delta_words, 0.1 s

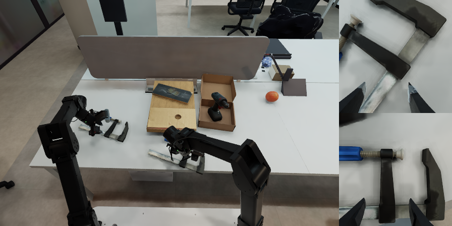R 75 769 412, 15 94 32, 93 -3 -37, 56. L -388 769 567, 29 95 14, 29 5 -96, 56. Camera 826, -1 75 66, 100 1 0

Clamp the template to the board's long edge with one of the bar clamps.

R right 0 tipaway 0 close 1 L right 15 up 5 away 9 tipaway 3 ccw 16 tipright 4 open 1
